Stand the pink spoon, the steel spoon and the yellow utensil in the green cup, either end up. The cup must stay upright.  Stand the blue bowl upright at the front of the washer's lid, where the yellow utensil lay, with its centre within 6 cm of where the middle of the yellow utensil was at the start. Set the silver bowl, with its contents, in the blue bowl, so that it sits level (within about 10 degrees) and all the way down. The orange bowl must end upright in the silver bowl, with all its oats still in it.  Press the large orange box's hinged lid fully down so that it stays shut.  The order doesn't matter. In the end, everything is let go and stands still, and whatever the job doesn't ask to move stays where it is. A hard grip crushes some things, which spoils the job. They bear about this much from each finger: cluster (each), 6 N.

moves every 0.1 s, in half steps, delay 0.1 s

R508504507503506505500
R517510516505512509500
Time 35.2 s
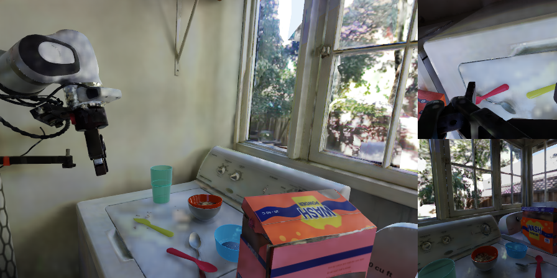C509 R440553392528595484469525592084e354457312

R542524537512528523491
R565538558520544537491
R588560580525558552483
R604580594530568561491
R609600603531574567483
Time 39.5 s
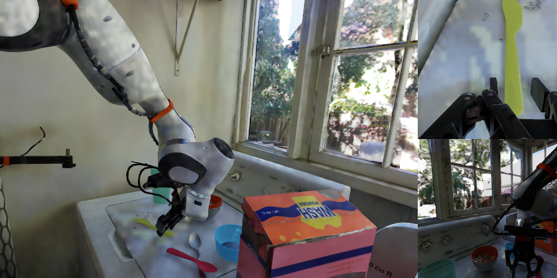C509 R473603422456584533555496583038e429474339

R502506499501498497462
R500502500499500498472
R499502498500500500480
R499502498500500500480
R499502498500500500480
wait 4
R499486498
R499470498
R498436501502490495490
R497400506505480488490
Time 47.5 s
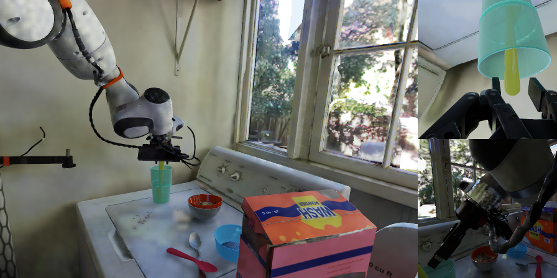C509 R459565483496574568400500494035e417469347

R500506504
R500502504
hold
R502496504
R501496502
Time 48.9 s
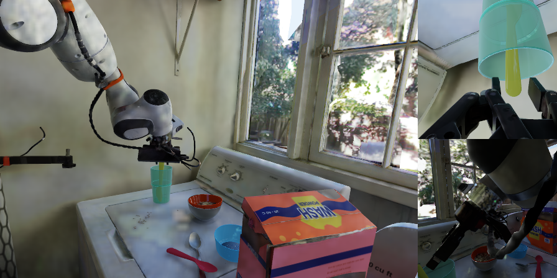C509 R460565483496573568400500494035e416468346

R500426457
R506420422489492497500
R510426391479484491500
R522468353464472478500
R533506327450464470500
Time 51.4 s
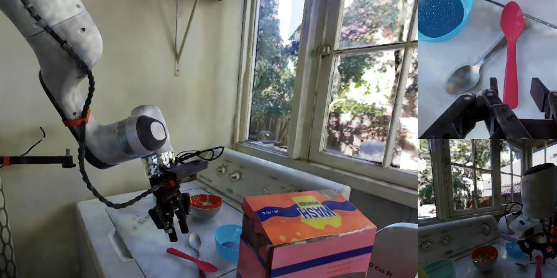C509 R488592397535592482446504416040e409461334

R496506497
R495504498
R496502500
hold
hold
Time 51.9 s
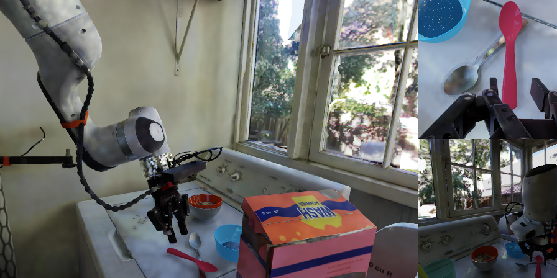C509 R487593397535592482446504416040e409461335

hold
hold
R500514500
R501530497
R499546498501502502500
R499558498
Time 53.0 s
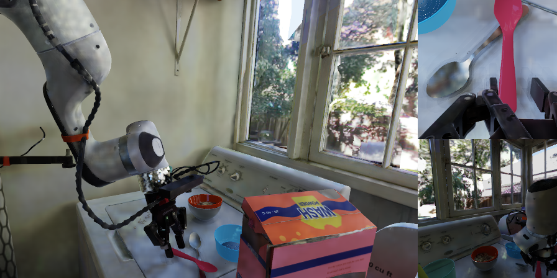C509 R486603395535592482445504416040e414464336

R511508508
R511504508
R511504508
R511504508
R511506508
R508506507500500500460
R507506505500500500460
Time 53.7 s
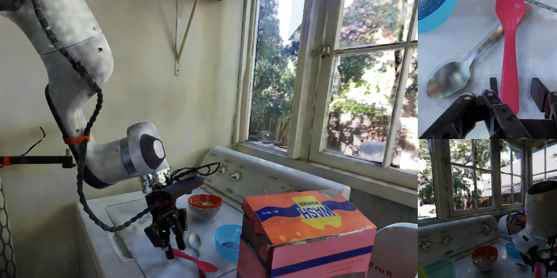C509 R487603396535592482445505416038e415464337

R504504503500500500462
R503500501500500500472
R499498498500500500481
R499498498500500500481
R499498498500500500481
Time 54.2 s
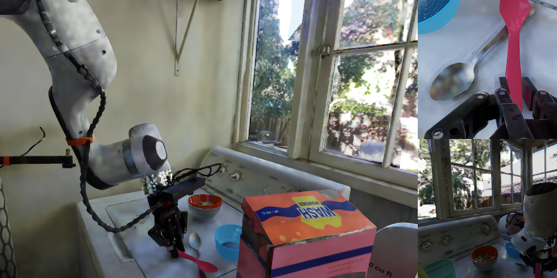C509 R487604396535592483445505416019e415464337

R499498498
R499498498
R499498498
R499498498
R499486498
R499472498
R496436505504504503490
R489402510507508505490
R477366530518520513490
R467344545525528518490
R457336556531534524490
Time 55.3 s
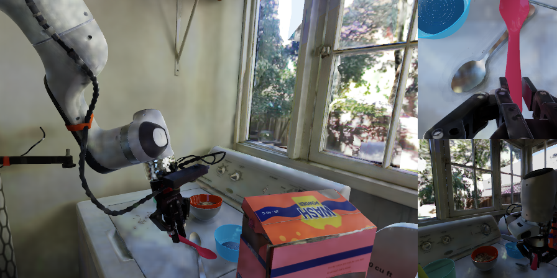C509 R487590402529595489436510424019e408461334

R452338564535538527490
R447346571538538530490
R446354578541538530490
R444364586542540532490
R441370594543540534490
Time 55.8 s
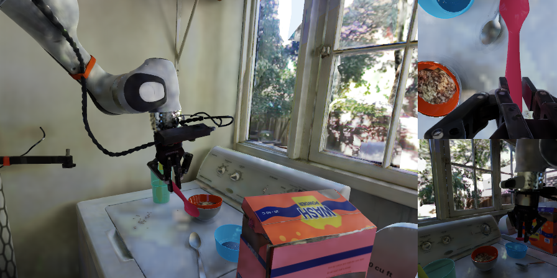C509 R479561418513599509416516449019e395456331

R437382608544542536490
R433390617546544535490
R428408629544542536490
R425424632543542534490
R433448621536536529490
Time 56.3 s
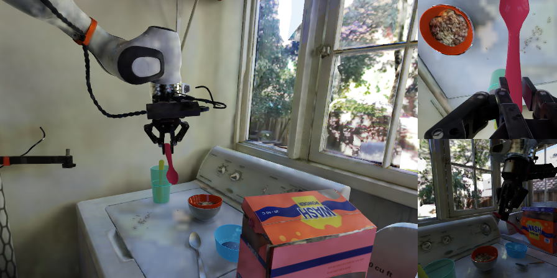C509 R467540442500593538402508480019e390455331

R443468610531530524490
R458486583524522519490
R473496564517516516490
R485500540512510510490
R493500526508504507490
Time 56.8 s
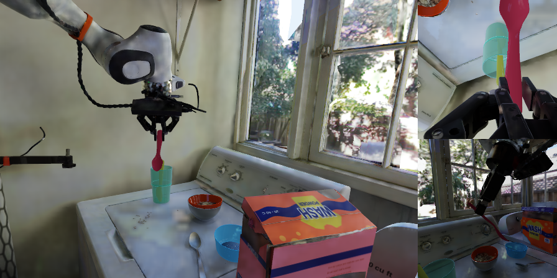C509 R461537454499588548400502493019e390455332

R496498518506502506490
R494498514506500506490
R494496514506500506490
R493496513505500504490
R497496511
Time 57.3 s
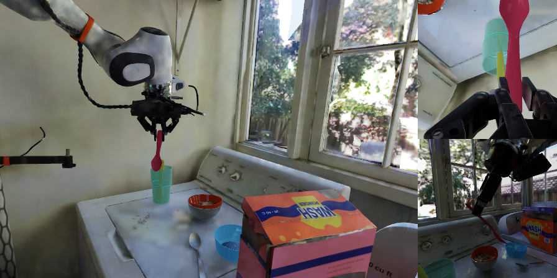C509 R461537455498587549400501494019e391455332

R498498508
hold
hold
hold
R503500496
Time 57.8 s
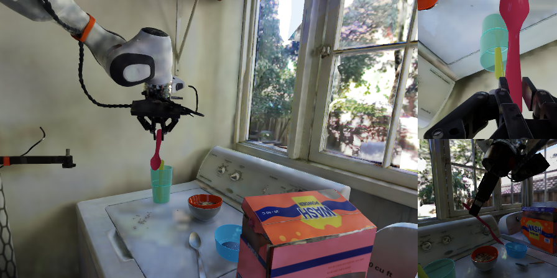C509 R460537457497587550400500494019e391455333

hold
hold
hold
hold
R498498510507500501490
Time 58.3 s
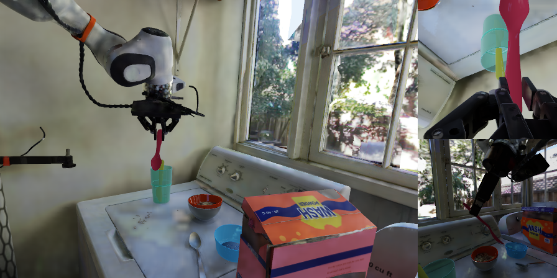C509 R460537457497586550400500494019e392455333

R498494522514500501490
R497488554530500502490
R495486580545500503490
R492488604551500502490
R492492617554500503490
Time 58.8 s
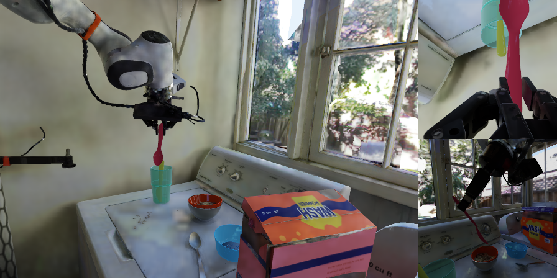C509 R460532469495571571400499494019e395457335

R491500620544500502490
R493502624535500502490
R499526605523498501490
R501550588517498502490
R506580546512498501490
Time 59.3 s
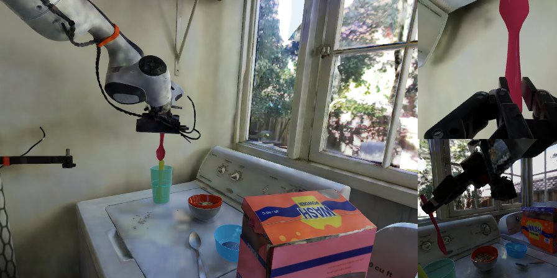C509 R458534486495557582400500494019e404461341

R507598512507500501490
R507608487
R507610474
R502606470
R498600470
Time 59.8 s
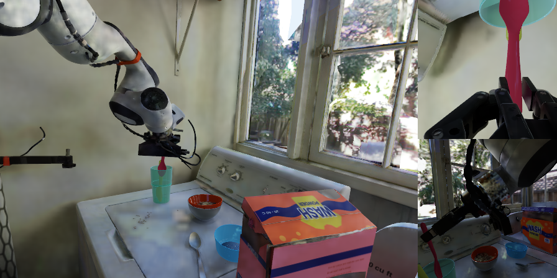C509 R460553485495553584400499495019e415467345

R493588479
R491576487
R493560495
R493548499
R494528501
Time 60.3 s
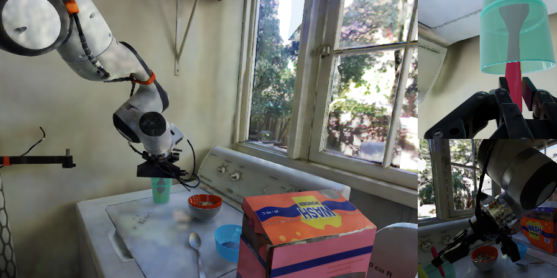C509 R459567481495554584400499494019e421471346

R496514505
R498504505499500498515
R498500505499500498515
R497500504499500498515
R497502504499500498508
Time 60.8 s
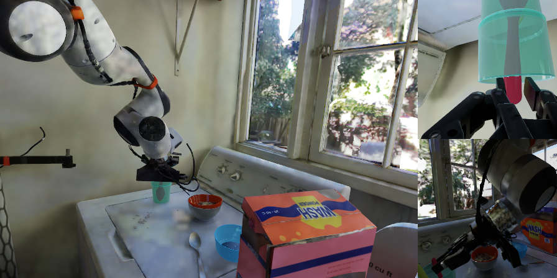C509 R459569482495554584400499494033e422472346

R499502503
R499502503
R499502503
R499502503
hold
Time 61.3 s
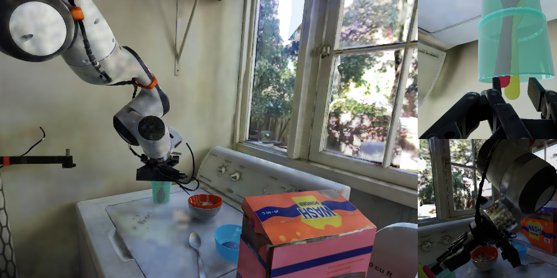C509 R459569482495554584400500494034e422472346

hold
hold
hold
hold
hold
hold
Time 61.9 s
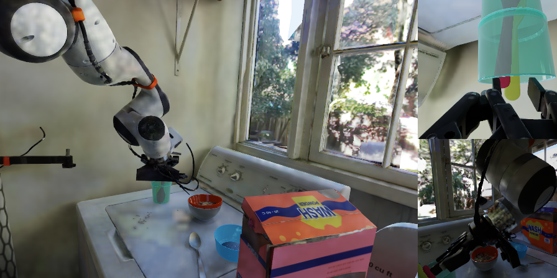C509 R459569482495554584400500494034e422471346

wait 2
R500488491
R500478482
R501450459
R503426437498498501500
R515430399479498500500
R508450403475498500500
R512472378457498500500
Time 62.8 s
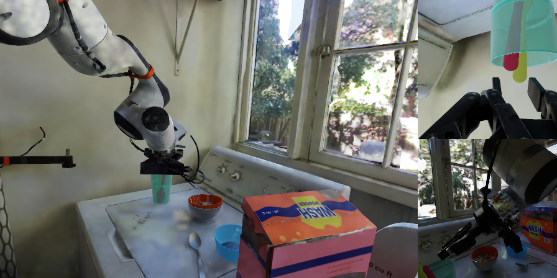C509 R465559474496558582400503494034e415466342

R514500368444498500500
R515514374445500502500
R525526367436502500500
R516526390448502500500
R528538374436502500500
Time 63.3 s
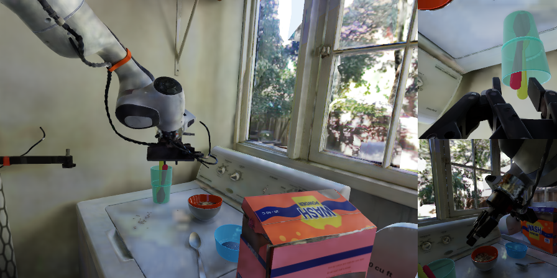C509 R473560456497580559401503490034e407461337

R516532399450504499500
R531538379437504497500
R544548366426504496494
R561558346413504494494
R572568342410504493494
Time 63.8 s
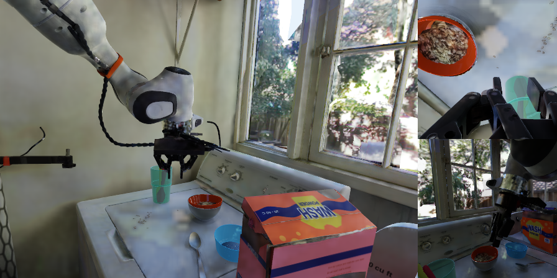C509 R481568432500598520401503487027e409462338

R578580348409504491500
R579594359412506492500
R579602368414506491500
R570596388426506492500
R561586406434504492500
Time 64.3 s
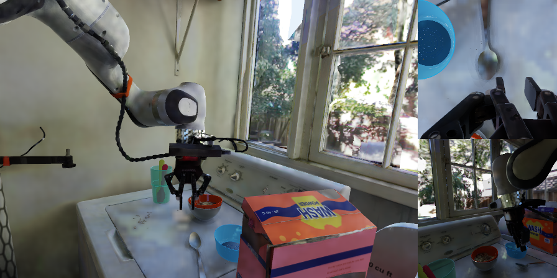C509 R493584406504595469401499485026e418469345

R548562432451504492500
R537542451464506492500
R526518468476506493500
R518504479485506492500
R512496485489506492500
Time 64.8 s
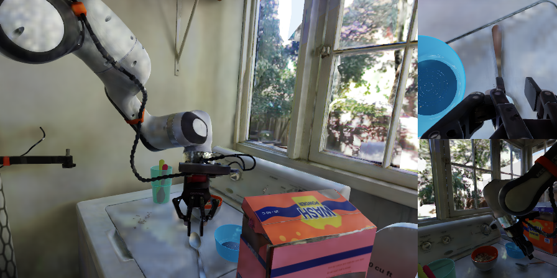C509 R498592400505589454401498485026e425477351

R508494485492504493500
R507494483492504493500
R504496482490504494500
R504498486493504495500
R501500493
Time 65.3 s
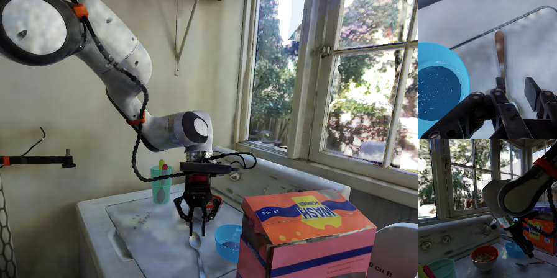C509 R499591399507587451401500486026e425477351

hold
hold
hold
hold
hold
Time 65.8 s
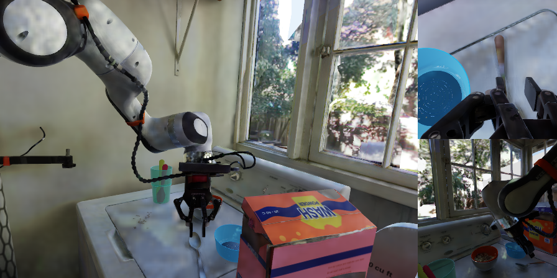C509 R499591398507586450401501487026e426478352

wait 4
R504518503
R506534503501498502500
R510548506
R514558509502496499500
R513554511
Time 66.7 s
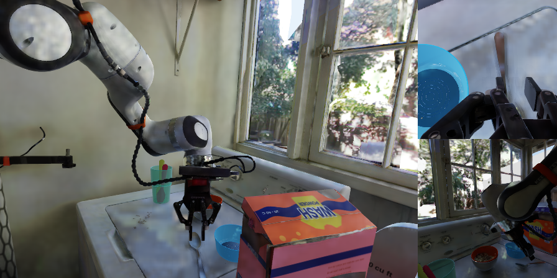C509 R499596398507586449401499486026e427480353

R512548510
R508532507
R508522507
R507512505
R507506505
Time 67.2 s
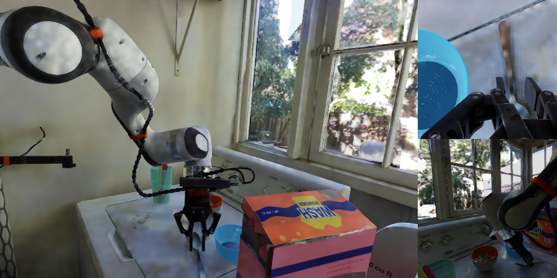C509 R499602399507586449401499485026e430483354

R507504505
R507504505
R506506503
R505506502
R504504498502498499474
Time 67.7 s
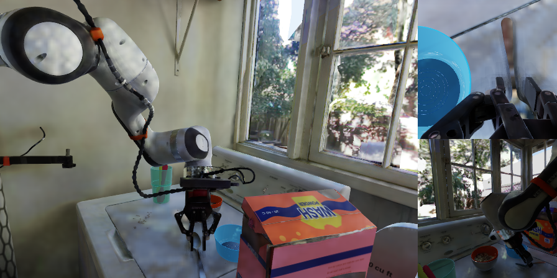C509 R500603400508586450401500485026e430483354

R501502497500498500474
R498502496500498500476
R496500497498500501485
R496500497499500503494
R496500497499500503494
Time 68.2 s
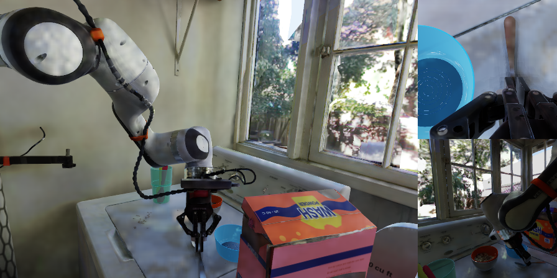C509 R501603400508587451401501485006e430483354

R496500497499500503494
R496500497
R496500497
R496500497
R496500497
R496488497
R496476500
R492442506505500502494
R488406515510500502494
R470370538527502504494
R451346557541504505494
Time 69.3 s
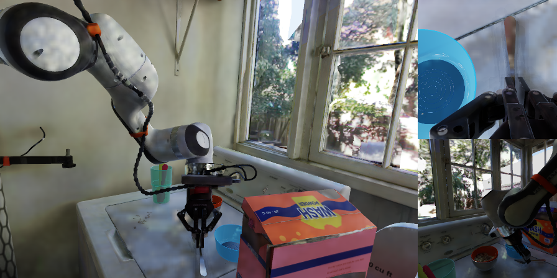C509 R500594403507589456401500485006e426478351

R437338569551504507494
R430340573557502506494
R425352576559502505494
R421364578559504505494
R420376583559504505494
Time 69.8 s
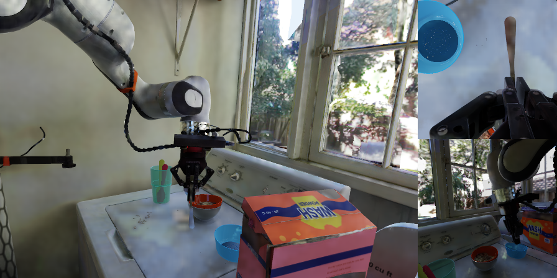C509 R490569419501599486401500488006e415466342

R418382589561504504494
R415394597561504504494
R411402601560504502494
R410420604557504501494
R408436605555504501494
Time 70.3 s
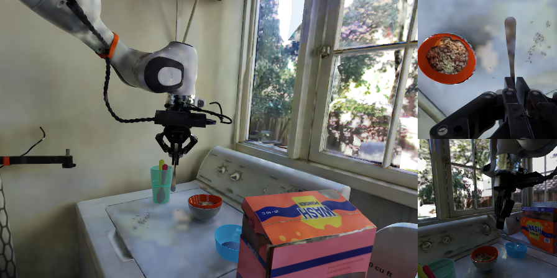C509 R472548443496596529400499492006e401458336

R421458590546504501494
R432472577538504500494
R452484555527504499494
R466488538519502497494
R482488521512502496494
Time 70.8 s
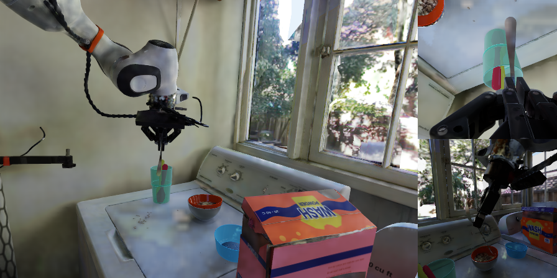C509 R461546456495588547400498493006e396457335

R489486510507502496494
R495484503505500497494
R496484502
R496484502
R496484502
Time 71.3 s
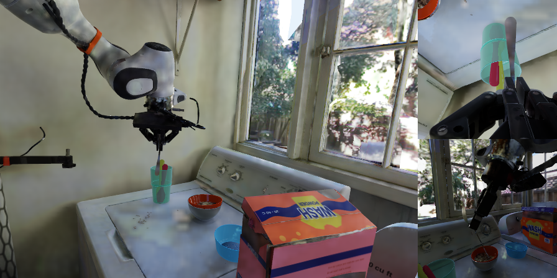C509 R461546457496587548400499493006e395457335

R496486500
R496490497
R498494496
hold
hold
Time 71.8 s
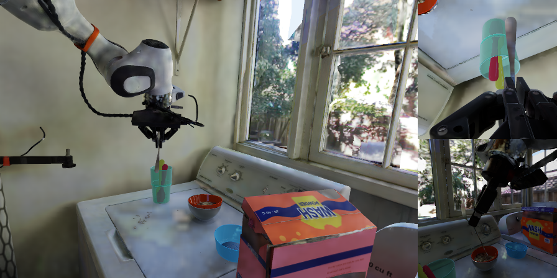C509 R460544457497587550400500493006e394456334

hold
hold
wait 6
R499498516
R498494530
R498484569503500501494
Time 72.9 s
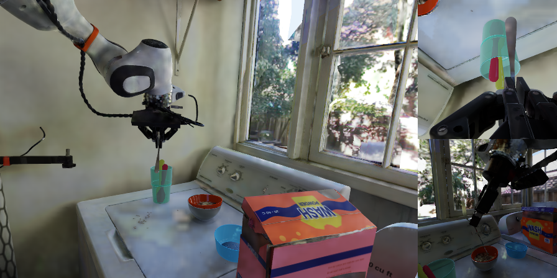C509 R460543457497587550400500493006e395457335

R499476605
R500478633503502501494
R503484650
R505498651
R511510648500504504494
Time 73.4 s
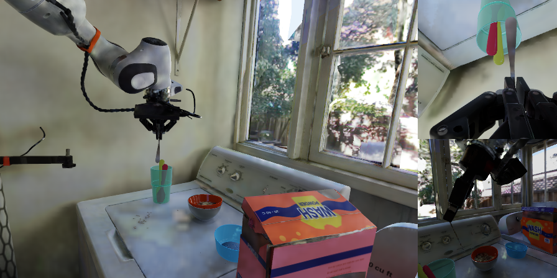C509 R456538479497585552400501491006e403461342

R515550605500506504494
R520586564499506503494
R525616516496506502494
R522628486496506500494
R516626471
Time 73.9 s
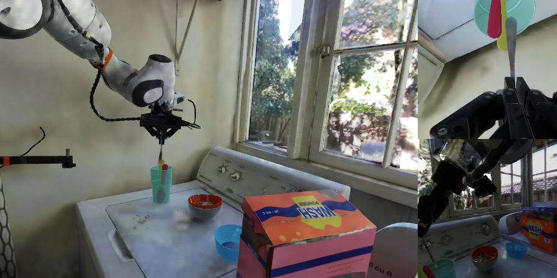C509 R458553487495584553400498494006e412468350

R511620460
R506604468
R503590476
R501570488
R498556496
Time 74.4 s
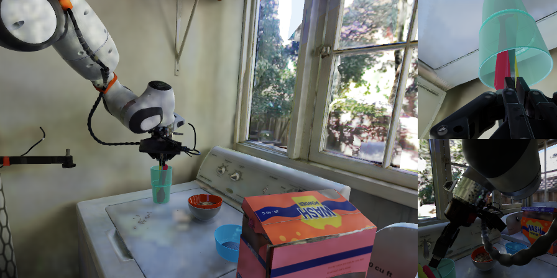C509 R459570483496585552400499495006e416471351

R497536499
R498522501
R498514501499498498515
R498510501498496496515
R498510501499496498515
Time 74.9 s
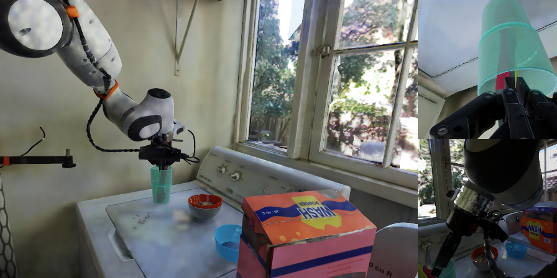C509 R459573482496585553400499495018e417472352

R500510500499498498507
R500510500
R500508500
R500506500
hold
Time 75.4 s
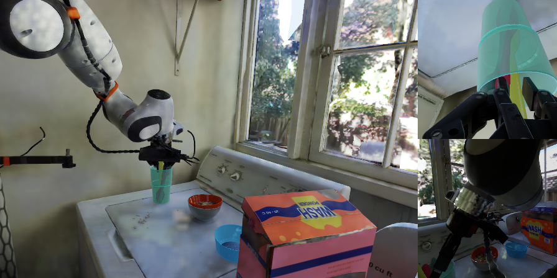C509 R459574482496585552400499494021e418472353

hold
hold
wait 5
R502486495
R502474490
R502440478
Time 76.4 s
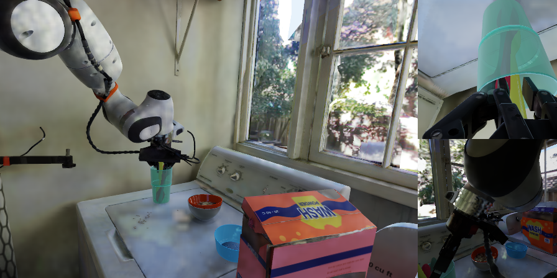C509 R459574483496585553400500493021e417472352

R502412465
R520408431491508500500
R537418399482514500500
R561454368472524499505
R581488349467530497505
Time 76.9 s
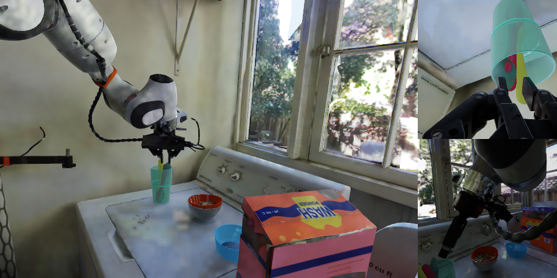C509 R466561474500587549400501499022e414467346

R593516342464534496507
R597530340462536497500
R597540345462536497505
R595542350464536496500
R591548355464536496505
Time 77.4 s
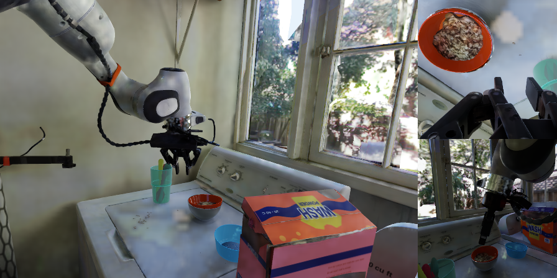C509 R487567446512595527402507520031e411464341

R589554360464536496500
R586562368467534497505
R585572378468532499500
R574572400472528499500
R564566421477524499500
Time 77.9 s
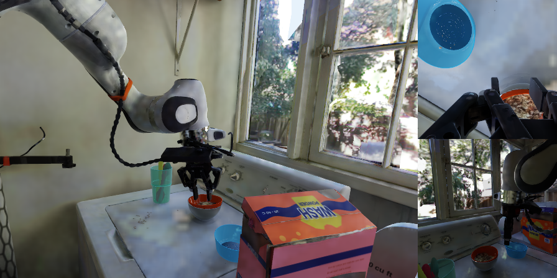C509 R504579419519598504409516538037e415466340

R548550450482518500500
R533534469487514500500
R520516487489508501500
R510504497494506501500
R505496502494504501500
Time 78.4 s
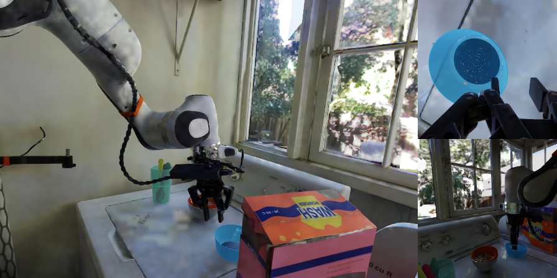C509 R511586412520598496412520544037e420469342

R503496501
R503496501
hold
hold
hold
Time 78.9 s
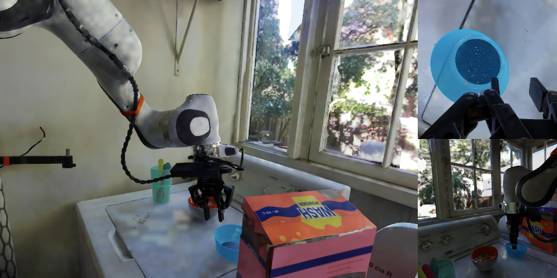C509 R511586412519598494413520544037e420469343

hold
hold
hold
hold
hold
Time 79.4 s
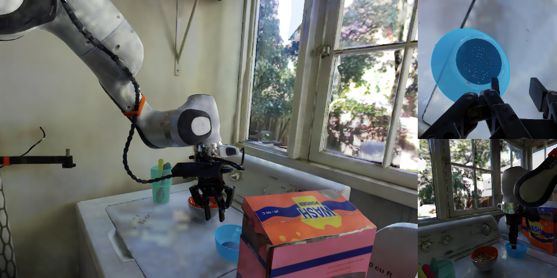C509 R511586412519598493413520544037e421470343

hold
R504518498
R507538496
R512556496
R518566500
R518562504
R517552507
R515534508
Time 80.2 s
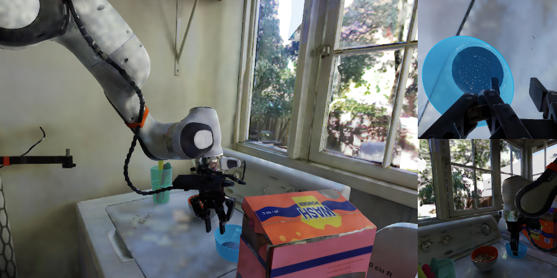C509 R512596410518598491412520544037e425473345

R511520508
R508508507
R506502508
R506498506
R506496506
